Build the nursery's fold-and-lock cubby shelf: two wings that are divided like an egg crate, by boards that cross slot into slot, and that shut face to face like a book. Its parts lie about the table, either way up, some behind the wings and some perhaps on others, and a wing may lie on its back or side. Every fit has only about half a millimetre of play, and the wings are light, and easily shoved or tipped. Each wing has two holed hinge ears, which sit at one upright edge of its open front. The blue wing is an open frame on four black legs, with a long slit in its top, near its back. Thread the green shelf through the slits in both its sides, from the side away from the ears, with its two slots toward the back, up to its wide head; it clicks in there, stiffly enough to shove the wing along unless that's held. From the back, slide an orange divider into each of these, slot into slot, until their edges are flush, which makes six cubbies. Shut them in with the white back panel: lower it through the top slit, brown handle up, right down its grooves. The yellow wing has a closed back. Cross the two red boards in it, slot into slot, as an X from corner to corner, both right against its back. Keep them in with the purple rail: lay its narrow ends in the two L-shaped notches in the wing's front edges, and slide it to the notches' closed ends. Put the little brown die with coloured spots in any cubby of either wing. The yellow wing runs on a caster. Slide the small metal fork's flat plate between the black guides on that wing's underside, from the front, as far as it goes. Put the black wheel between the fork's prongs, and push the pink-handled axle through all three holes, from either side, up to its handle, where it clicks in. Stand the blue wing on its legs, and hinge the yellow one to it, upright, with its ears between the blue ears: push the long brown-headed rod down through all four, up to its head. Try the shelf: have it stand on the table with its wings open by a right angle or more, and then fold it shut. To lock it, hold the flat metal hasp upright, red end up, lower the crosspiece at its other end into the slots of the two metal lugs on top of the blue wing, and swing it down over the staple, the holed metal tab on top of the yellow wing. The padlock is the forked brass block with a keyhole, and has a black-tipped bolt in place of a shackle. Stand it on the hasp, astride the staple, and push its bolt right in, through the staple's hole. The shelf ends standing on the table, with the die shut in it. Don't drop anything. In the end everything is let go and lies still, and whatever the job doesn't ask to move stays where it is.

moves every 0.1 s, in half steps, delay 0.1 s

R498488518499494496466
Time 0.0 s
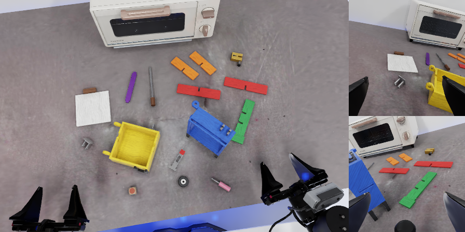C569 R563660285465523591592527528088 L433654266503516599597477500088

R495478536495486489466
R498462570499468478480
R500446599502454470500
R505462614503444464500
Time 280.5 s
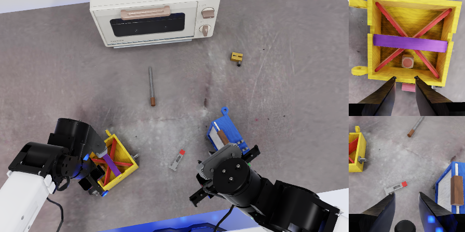C569 R514648282462576553581499559028 L445669278503599514571508430023

R386548521476500483500 L441432474542448490500
R386552519474498482500 L439438471544448490500
R387556517474498480500 L439440471544450490500
R393564516473498478500 L437442473544450488500
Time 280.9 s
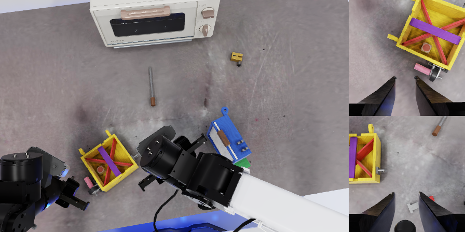C569 R490656288470586541580499560028 L435656271502590543589517459023

R397570514473498478500 L437444473544450488500
R420574511474498480500 L437446473546448488500
R437576505476498481500 L437448473546448488500
R465564501482498483500 L437454477546450488500
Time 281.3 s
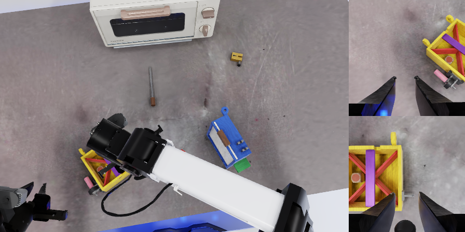C569 R469667292478594527579501561028 L424646265492574566599516494023

R488554498488500486500 L438458481546450488500
R502532498493500491500 L445472490540456489500
R504520499497500494500 L450484497538460491500
R506514499 L463498503527470494500
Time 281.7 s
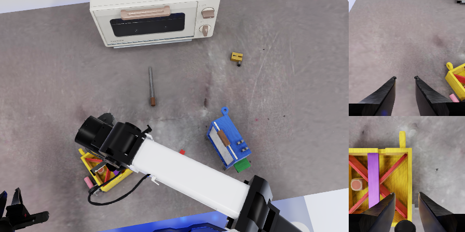C569 R466674292483596521579500562028 L414641262477557579597506525023

R506514499 L473504508521478497500
R506516497 L481500505512484500500
R504516499 L486492502508490501500
R504514499 L488488498506492503500
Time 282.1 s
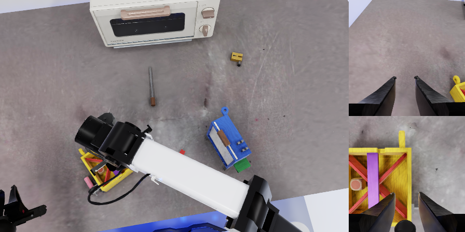C569 R466674292484596521579500562028 L411643264471550582594499534023

R504508499 L490492497504494503500
L492494497502494502500
L492492497502494502500
L492494497
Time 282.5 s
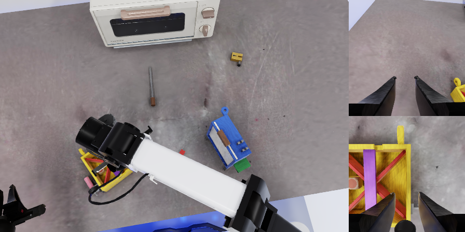C569 R466676292485597520579499562028 L410643264470549582594499535023

L496494497
L496496499
hold
hold
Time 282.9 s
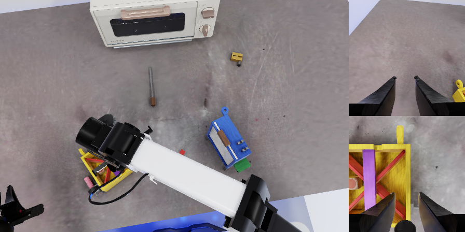C569 R466676292485597520579499562028 L410642263468548582593499536023

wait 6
R499512504
R499520506
R499518506500500502500
R497518506
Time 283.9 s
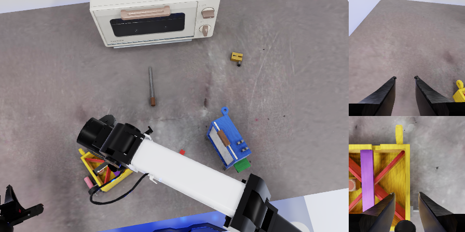C569 R467678292485597520579499561028 L409642263468548582593499537023

R497516504
R495514503
R498510502
R498512502
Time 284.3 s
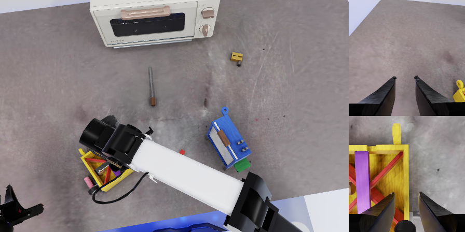C569 R466681293485597521579499561028 L409642263468548582593499537023

R498518502
R497516504
R500514502
R500514498
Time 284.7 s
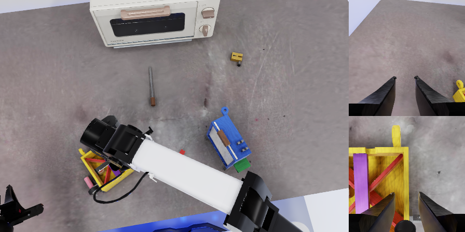C569 R466682294484596521579500561028 L409642263468548582593499537023

R500512498498500498472
R500510498498500498472
R500508498498500498487
R500508498
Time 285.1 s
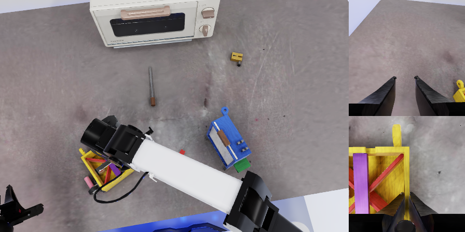C569 R466682294484596521579500561006 L409642263468548582593499537023

R500508498498500498495
R500508498498500498495
R500508498
R502508498
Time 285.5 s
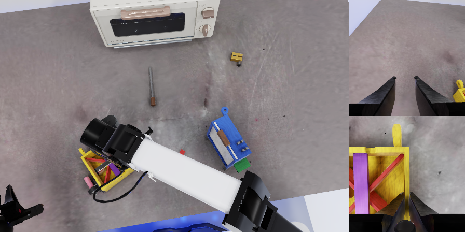C569 R466682294484597521579500561006 L409642263468548582593499537023

R502506498
R500506498
R500506498
R502506498
R502506498
R500506498
R500488500
R502468500
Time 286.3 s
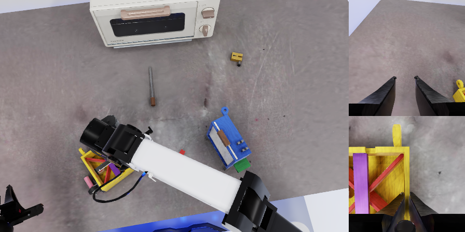C569 R466682294485597521579499561006 L409642263468548582593499537023

R509446521508490501495
R514424544516480502495
R518420571526468504495
R526428588530464504495
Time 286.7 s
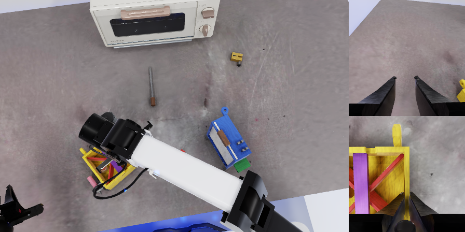C569 R468677297486596523573494568006 L409642263468548582593499537023

R530444593532462502495
R528452591532460504495
R526448590533460513495
R518440589531460520495
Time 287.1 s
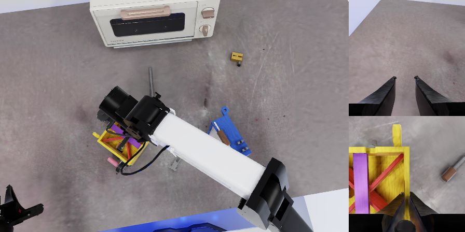C569 R476673314482592534556481580006 L409642263468548582593499537023

R512430588530462528495
R511426584530462534495
R514418575531464539495
R513412568533466541495
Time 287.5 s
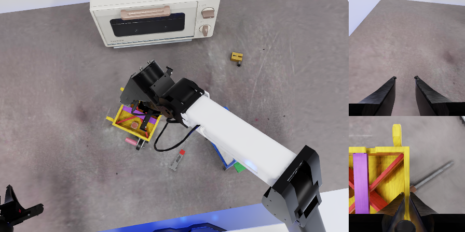C569 R483668330464583541541475588006 L409642263468548582593499537023

R518404563539466540495
R524400558541468538495
R535398551546470533495
R542394546548472531495
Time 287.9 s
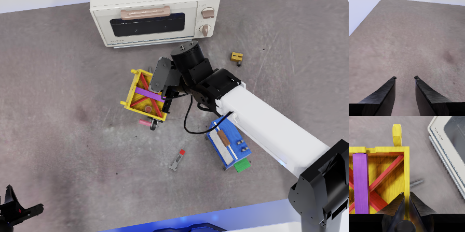C569 R490659342442567547531465588006 L409642263468548582593499537023

R549396537551472527495
R552396529553474525495
R558396518556476522495
R563396513556478518495
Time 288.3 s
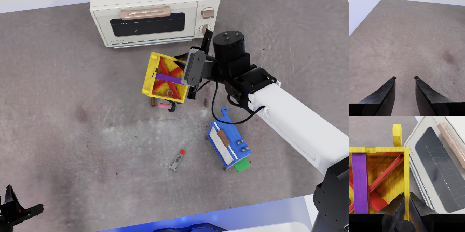C569 R503649350429547553526447581006 L409642263468548582593499537023

R566404505559480512495
R569414497559480510495
R572430492560482504495
R574440488560482502495
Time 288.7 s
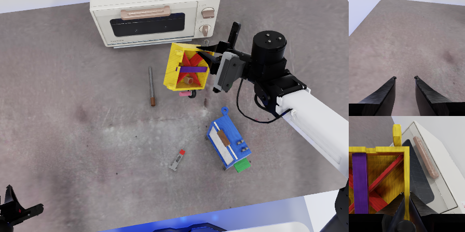C569 R517640352422527557522427565006 L409642263468548582593499537023

R575456484561484496495
R574468478562486492495
R570484473558488490495
R569494471556488488495
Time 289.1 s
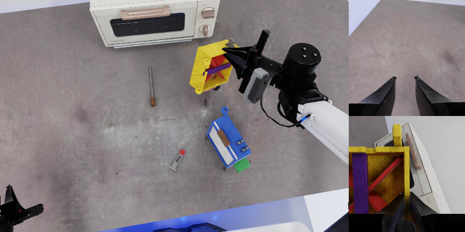C569 R533641350420513558515410542006 L409642263468548582593499537023

R563508466555490485495
R560522464551492485495
R549524452547492482495
R540522443547492480495
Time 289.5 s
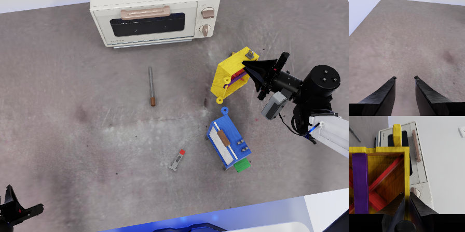C569 R546649344419506558506402518006 L409642263468548582593499537023

R514508443540492485495
R493498449532494490495
R487496466517498494495
R485492478506500499495
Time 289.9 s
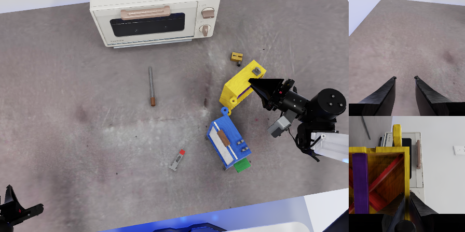C569 R549653335417501556497400497006 L409642263468548582593499537023

R488492486
R491490489
R495490491
R495492493
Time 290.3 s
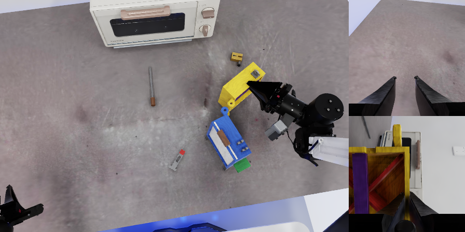C569 R548653334419500558496400495006 L409642263468548582593499537023

R495492493
R495490493
R495492493
R497492495
R498494498
R500494500
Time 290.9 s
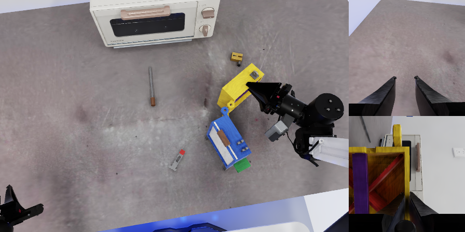C569 R548653333417501556497400497006 L409642263468548582593499537023

R502494500
R502494500
R502496502
hold
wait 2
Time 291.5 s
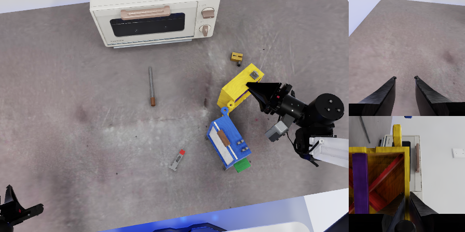C569 R547653333417501556497400497006 L409642263468548582593499537023

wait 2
R495498495
R491498491500498498495
R489500488
R489502488
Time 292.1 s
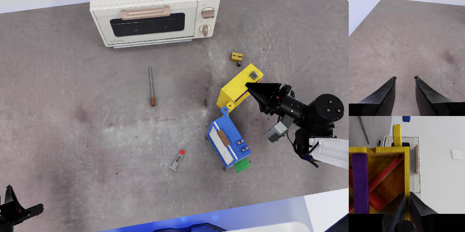C569 R546652332417500556497400495006 L409642263468548582593499537023

R491502493
R497498495
R500498500
R500500500498502502495
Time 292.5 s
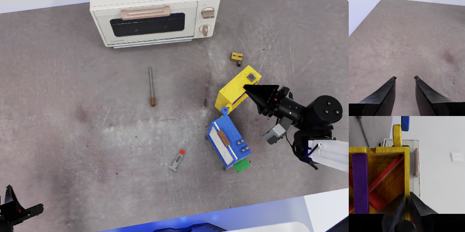C569 R545652330416501555496400495006 L409642263468548582593499537023

R500502500
R500502500497500504495
R500502500495500505495
R500504500495500505495
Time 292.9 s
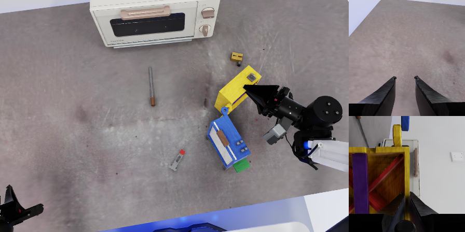C569 R545651330416500555497400496006 L409642263468548582593499537023

hold
R500504500495502503495
R500506500
R500506500495500503495
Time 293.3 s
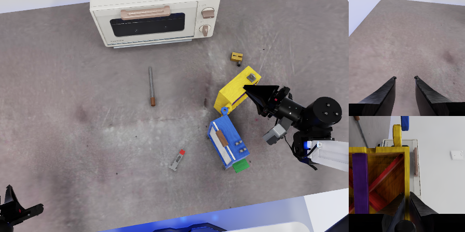C569 R545652330417499555499400498006 L409642263468548582593499537023

R498506500
R496506497
R496504497
R498504498
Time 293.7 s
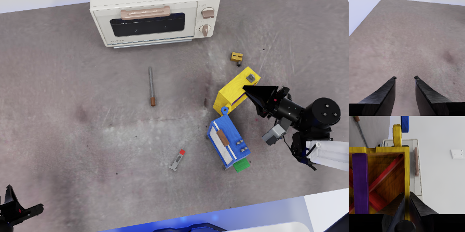C569 R545652330417499555500400499006 L409642263468548582593499537023

R498504498
hold
hold
hold
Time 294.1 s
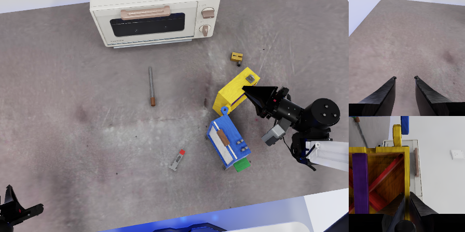C569 R544653330417499555500400499006 L409642263468548582593499537023

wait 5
R498500500
R494500497
R491502495
R489502492
R489502490
R493500493
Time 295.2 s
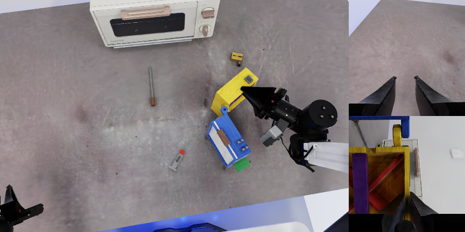C569 R543653329417499556501400499006 L409642263468548582593499537023

R497502495
hold
hold
hold
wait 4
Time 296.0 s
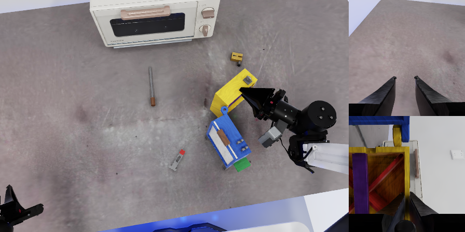C569 R543653329417499556501400499006 L409642263468548582593499537023

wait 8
R498500500
hold
hold
hold
hold
L506484499497506506500
L510468499492510511500
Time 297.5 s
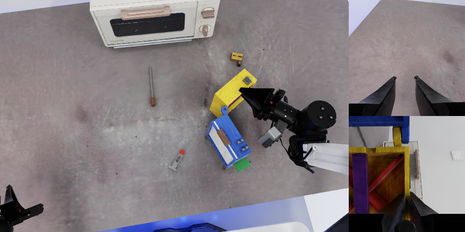C569 R542653329417499555500400499006 L409642263468548582593500536023

L517458510483524524500
L517462521473534535500
L520470533468540544513
L521476539467544546513
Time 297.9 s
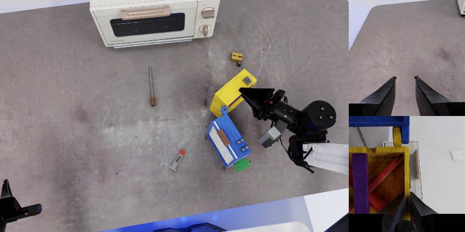C569 R542653329417499555500400499006 L412633267473552581596518520026

L522482543469544546507
L524486548471546547500
L525492550473548547500
L527496552473548547500
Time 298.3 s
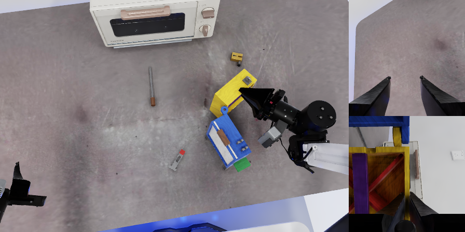C569 R542653329417499555500400499006 L417628276480560578588545487035

L531500555474550545500
L533504557476550545500
L538508558478552545500
L541512556478552545500
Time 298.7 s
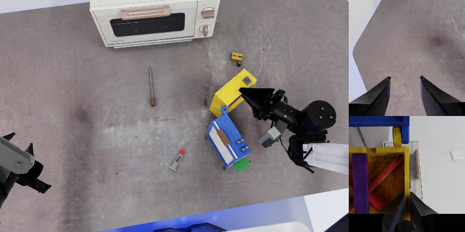C569 R542653329417499555500400499006 L423627288486567573563563455035

L545516557478552543500
L547520557480552544500
L551526555480554542500
L553530554480554542500
